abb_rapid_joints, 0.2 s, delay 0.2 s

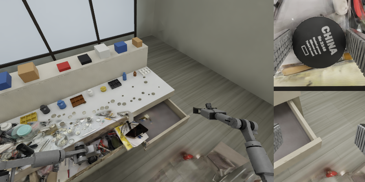R joints -99 95 111 -100 24 45 -12, 598 -438 128, 74 -1 -67, 1 -100 2, 81. L joints 65 94 -27 -49 -21 48 -89, 365 312 -137, 13 5 -99, 37 -93 0, 64. Torso joints 257. Base. Camera 60 3 858, 69 0 -72, 0 -100 1
T_ROB_R: MoveAbsJ [-99.1,95.4,111.0,-100.0,24.4,44.7,-11.9], vmax, fine, tool0;
T_ROB_R: g_MoveTo 80.6;
T_ROB_L: MoveAbsJ [65.5,94.3,-27.2,-48.9,-21.2,48.5,-88.8], vmax, fine, tool0;
T_ROB_L: g_MoveTo 63.9;
Set_torso [257.0];
Set_base [0.0,0.0,0.0];

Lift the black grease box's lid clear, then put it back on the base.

T_ROB_L: MoveAbsJ [65.7,94.4,-26.9,-47.1,-21.2,46.9,-88.8], vmax, fine, tool0;
T_ROB_L: g_MoveTo 60.3;
